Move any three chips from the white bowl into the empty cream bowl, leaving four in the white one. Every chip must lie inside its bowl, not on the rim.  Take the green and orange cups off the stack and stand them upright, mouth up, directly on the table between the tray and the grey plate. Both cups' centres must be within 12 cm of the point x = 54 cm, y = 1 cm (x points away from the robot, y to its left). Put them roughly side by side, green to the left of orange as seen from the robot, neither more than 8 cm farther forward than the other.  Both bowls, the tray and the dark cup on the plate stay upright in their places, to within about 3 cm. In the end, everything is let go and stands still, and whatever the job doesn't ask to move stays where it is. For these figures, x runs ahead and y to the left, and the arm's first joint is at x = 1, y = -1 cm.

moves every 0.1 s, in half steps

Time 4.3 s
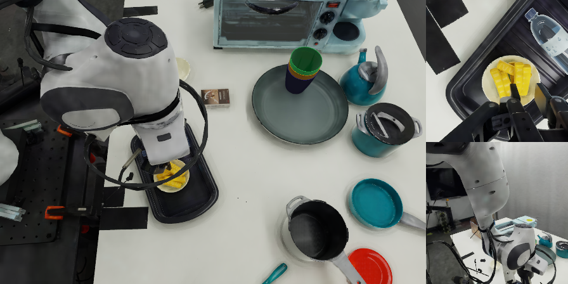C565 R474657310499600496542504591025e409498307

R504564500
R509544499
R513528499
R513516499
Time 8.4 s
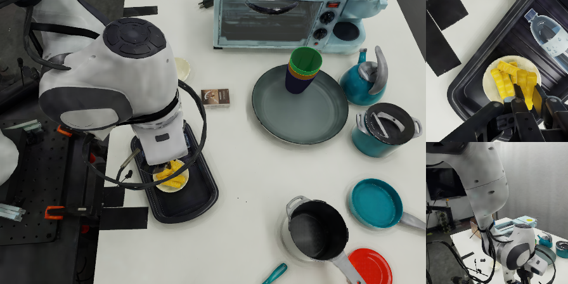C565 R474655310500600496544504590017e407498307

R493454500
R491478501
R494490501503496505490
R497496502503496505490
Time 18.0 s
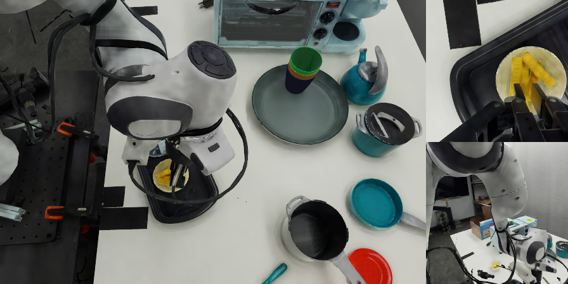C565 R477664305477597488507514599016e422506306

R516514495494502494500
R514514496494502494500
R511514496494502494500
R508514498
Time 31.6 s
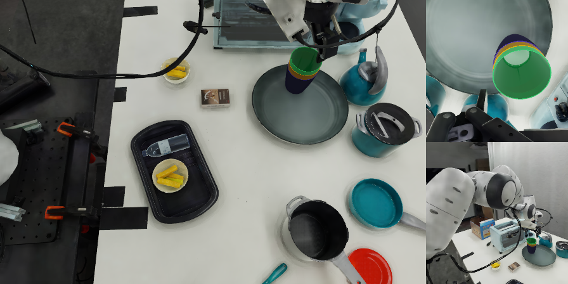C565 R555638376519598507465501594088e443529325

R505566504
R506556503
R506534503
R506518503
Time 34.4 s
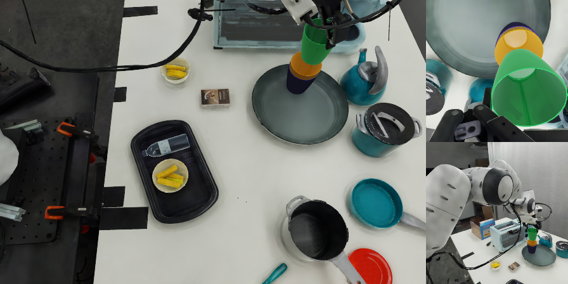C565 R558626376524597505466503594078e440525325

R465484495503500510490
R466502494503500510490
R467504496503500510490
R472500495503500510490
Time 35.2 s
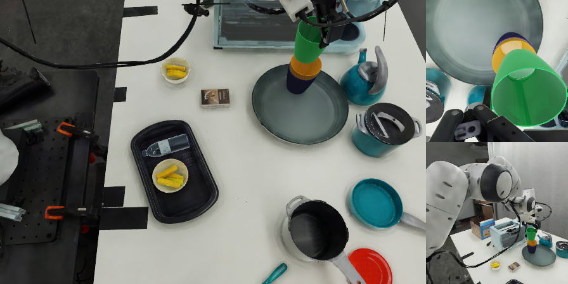C565 R553625375519598507466500594078e438523324

hold
hold
R503504501
R503502501
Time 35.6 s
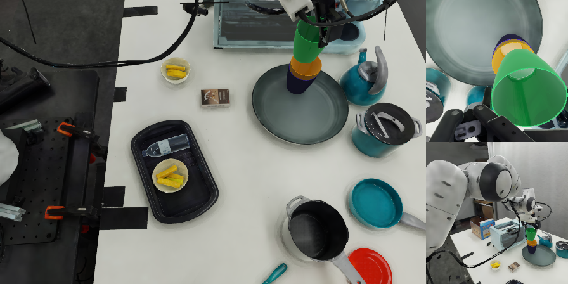C565 R553625375519598507465500594078e438522324

R505502501
R505502501
R505502501
R505502501
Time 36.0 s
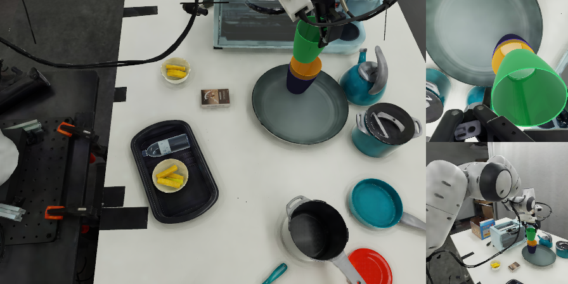C565 R553625375519598507465500594078e438522324

R505502501
R505502501
R487502485
R469502470
R436500440
R407496418
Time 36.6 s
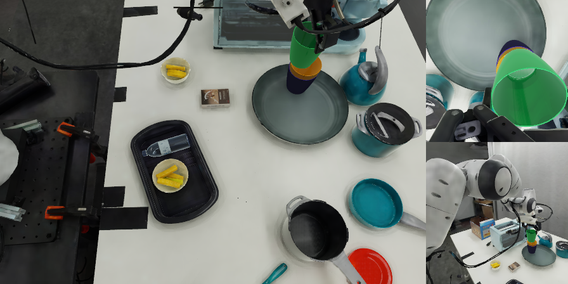C565 R550627371518598506466500594078e436520322

R380490400
R364486391
R357488391
R352490391
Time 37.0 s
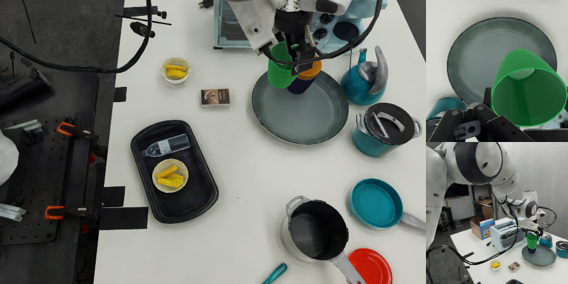C565 R535627356517598507466500594078e425509316

R355506396
R361520398500500493490
R382554415500500493490
R401582432500500493490
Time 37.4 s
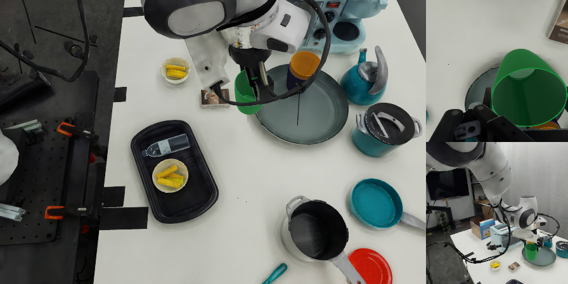C565 R517633341517598507466500594078e415502312

R436608461
R464624481
R491614496
R506602503
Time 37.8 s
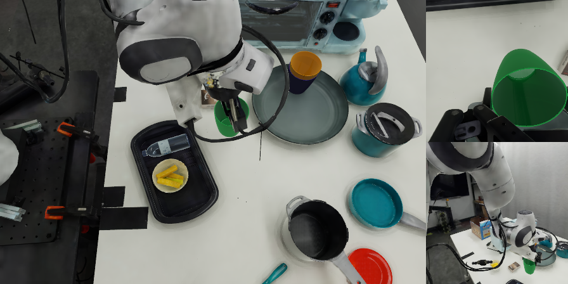C565 R508650337518598507466499594078e420504311

R514578508
R518556511
R522530510
R522512510
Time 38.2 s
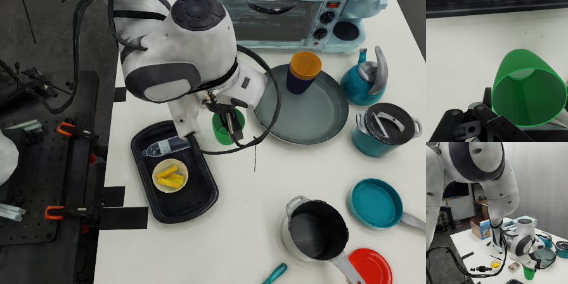C565 R508659336518598507465499594078e426509312

R522502510
R519500510
R517500509
R517500509
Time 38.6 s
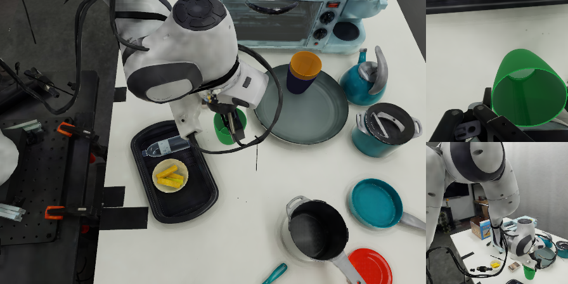C565 R509659337519598507465500594078e427509313

R514502508499502498514
R510502506499500498510
R506502503500500500510
hold
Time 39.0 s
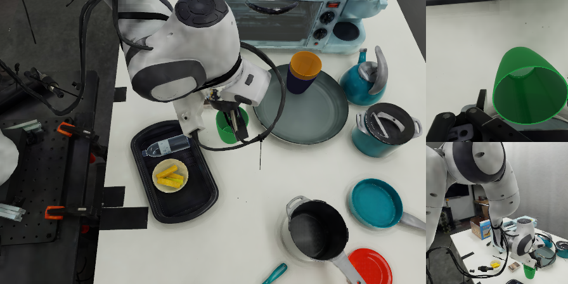C565 R510659338520598507466500594088e428510313

hold
hold
R498498497
R498498497
R498498497
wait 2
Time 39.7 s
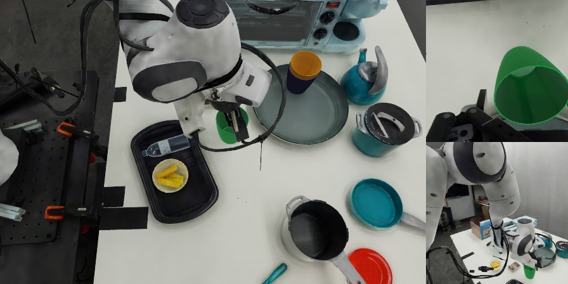C565 R511659338520598507466500594088e428510313

hold
hold
R497498502
R497498502
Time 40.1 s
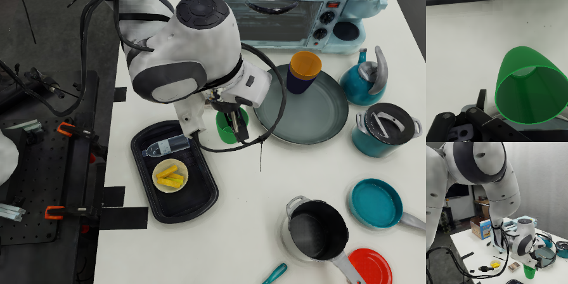C565 R511659337520598507466500594088e428510313

R497474502
R496450500
R505410504
R510376510
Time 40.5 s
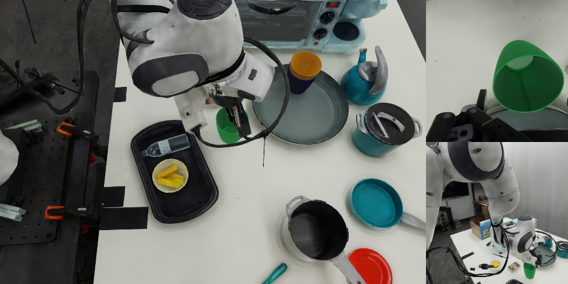C565 R512653338520598507466500594088e425508312

R536372535
R560380556
R583416579
R599452596
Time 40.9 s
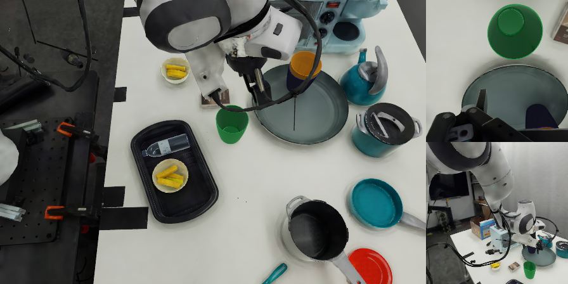C565 R521636345521598506464501593088e419504313

R609486606
R620510609
R628528606
R635534602
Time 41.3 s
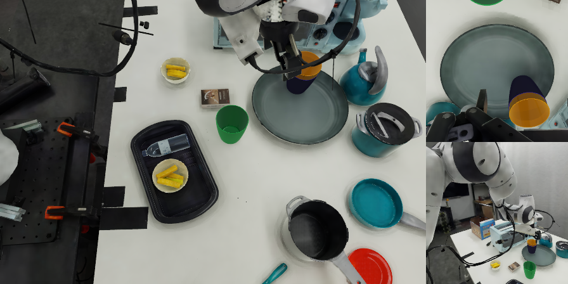C565 R535633361520598508464499593088e427511318

R628536595
R622534587
R601530571
R581524557
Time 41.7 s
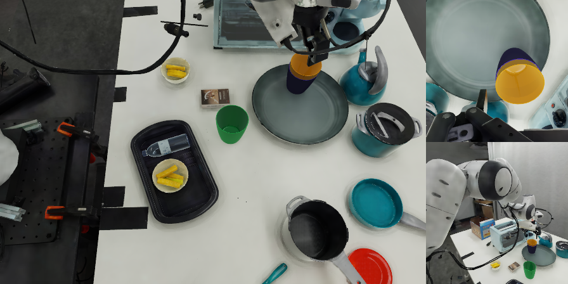C565 R550635373519598509464499593088e438522323

R556520537
R534516522
R518514511
R509512504
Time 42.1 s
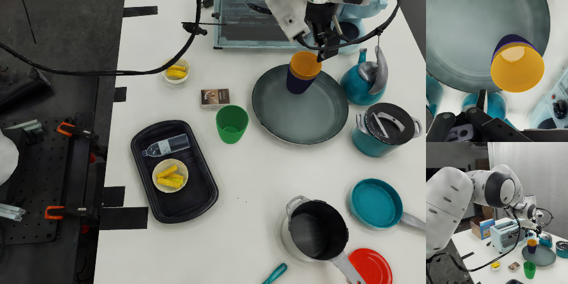C565 R555636376519598509465498593088e442528325

R504510502
R502510503
R500508504
R500506504
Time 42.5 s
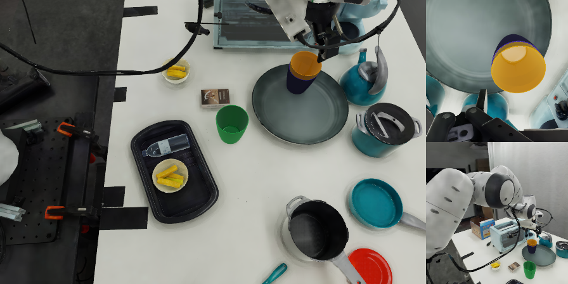C565 R555637376519598507465500594088e442529326

R501504502
hold
hold
hold
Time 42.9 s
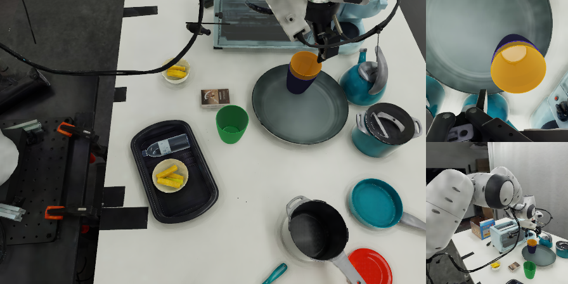C565 R556638376519598507466500594088e442530327

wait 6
R497522499
R500544500
R502560499
R506568499
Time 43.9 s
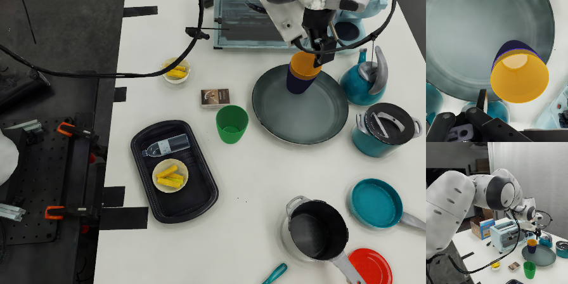C565 R554643376517598506466500594088e443531327

R512558500
R517546502501500495500
R518528503503500494500
R516512504502500492500
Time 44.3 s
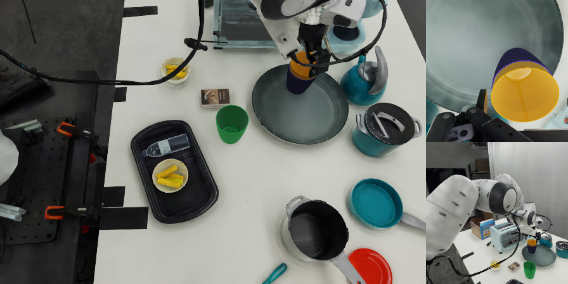C565 R554650375517598506466500594088e445535328

R516504504502500492500
R514500504501500495500
R511500503
R511500503
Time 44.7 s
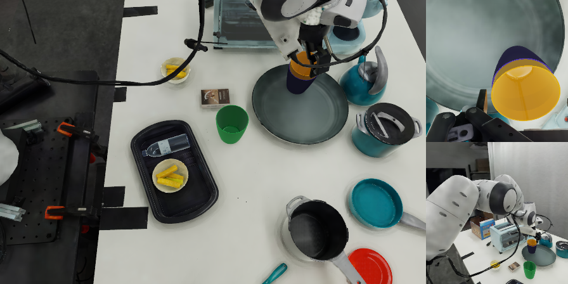C565 R555650375518598506466500594088e445535328

R511502503
R506502503
R504512502
R501520502
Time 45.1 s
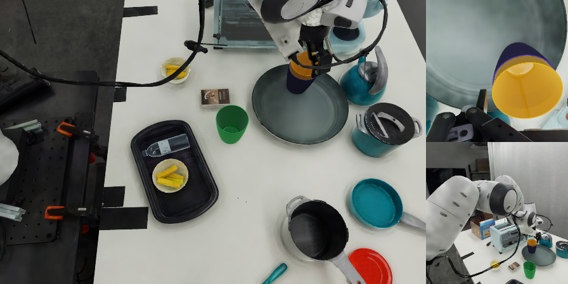C565 R556650376519598507466500594088e446536328

R501520502
R501516502
R501508502500500500474
R501500502500500500474
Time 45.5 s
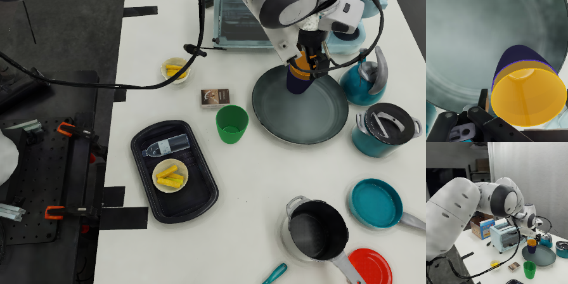C565 R556653376519598507466500594082e446537328

R500498500500500500477
R500498500500500500484
R500498500500500500484
R500498500500500500484
R488482495
R477466492
R477420492
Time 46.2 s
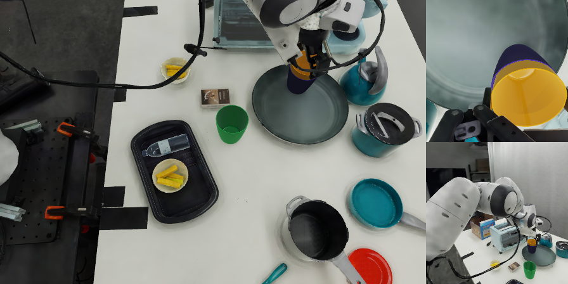C565 R557652376520598507466500594078e446536328

R476380491
R476360491
R472358491
R465402492500500507490
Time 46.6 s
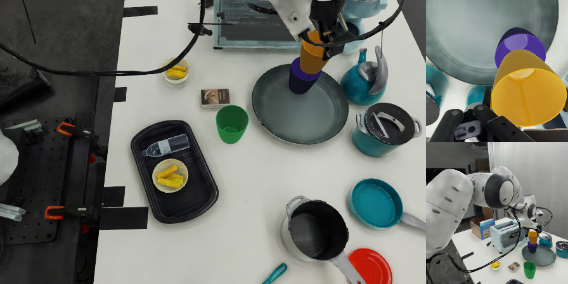C565 R559633375523597506466502594078e442529327

R462446494501500509490
R461484497501500509490
R462502499502500511490
R465504499503500510490
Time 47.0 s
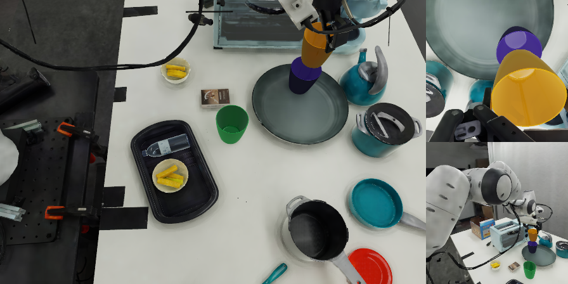C565 R558629375523597506466502594078e440526327

R469500499502500508490
R474494499501500506490
R480490498
R487490498
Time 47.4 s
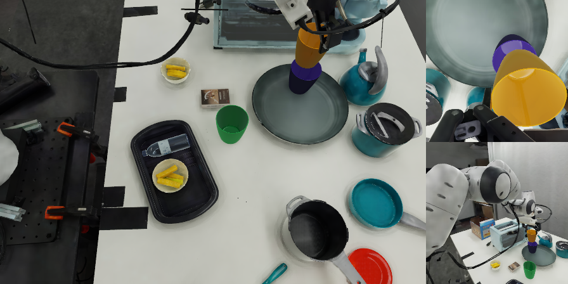C565 R555629375520598506466501594078e439525326

R495494499
hold
R503504498
R504506500
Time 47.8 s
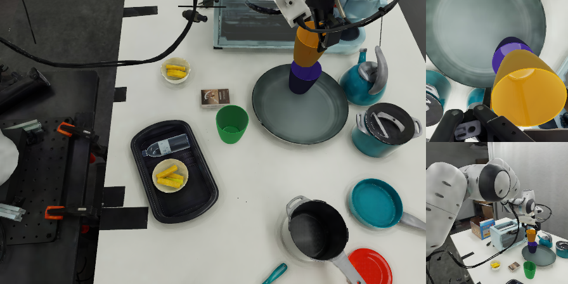C565 R553629375519598506466501594078e438523326

R504504500
R505502501
R506502503
R506502503
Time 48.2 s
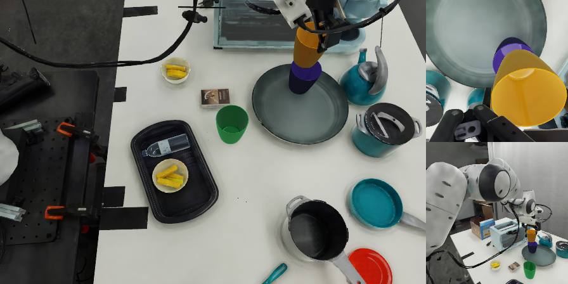C565 R553629375519598506466501594078e438523326

R506502503
R506502503
R494502481
R481502458
R455502417
R433498387
R412492366
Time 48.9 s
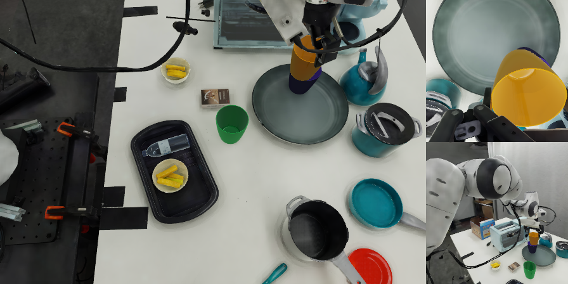C565 R550631364519598506466501594078e436520322

R398486358
R391482358
R387482360
R387484364
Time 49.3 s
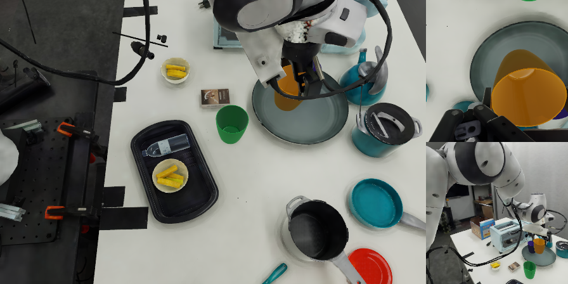C565 R538631343518598506466500594078e427510314

R390486365
R393494366
R396502368
R404528377
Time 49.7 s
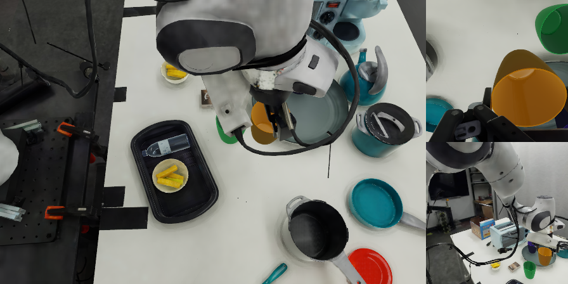C565 R525632322518598507466500594078e418503308

R413552389
R436588424
R458614455
R481614483
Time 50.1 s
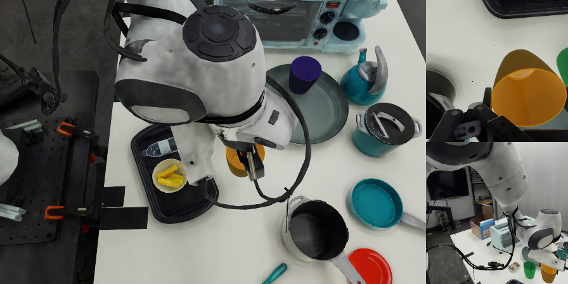C565 R514645309518598506466500594078e418503305

R499608498
R510582501
R516560500
R521532500
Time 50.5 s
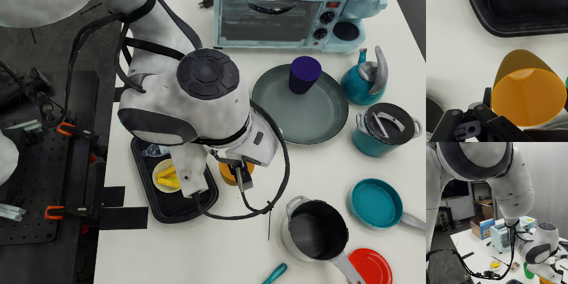C565 R511658309517598507466500594078e426509303

R523512500
R523500500
R521500500
R518500499
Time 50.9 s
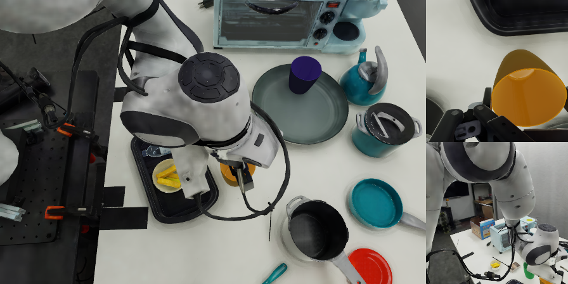C565 R512658309518598507466500594078e427509303

R516500500
R514500501501500497514
R510500501501500497510
R507500500500500500510
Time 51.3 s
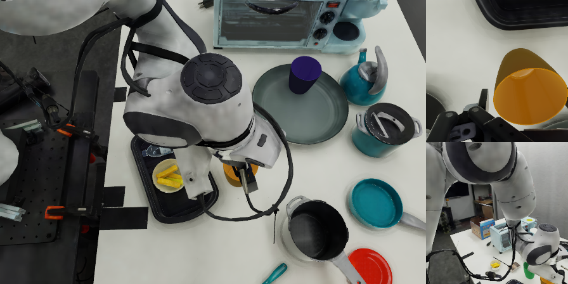C565 R514658309520598507466500594087e428510303

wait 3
R496500500
R495500499
R495500499
R495500499
R496500500
R496500500
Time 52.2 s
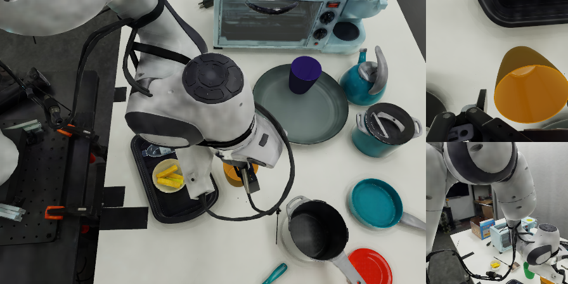C565 R515658309520598507466500594088e428510303

R496500500
R496500500
hold
hold
R498474501
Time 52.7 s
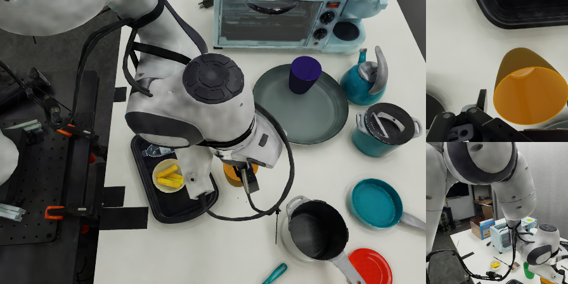C565 R514659309519598507465500594088e427510303

R500450500
R493408504
R488370507
R468350521
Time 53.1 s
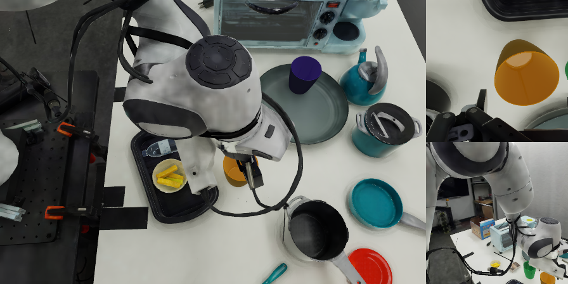C565 R515649309519598507465500594088e421505304

R446342534
R421350548
R405362555
R393374559
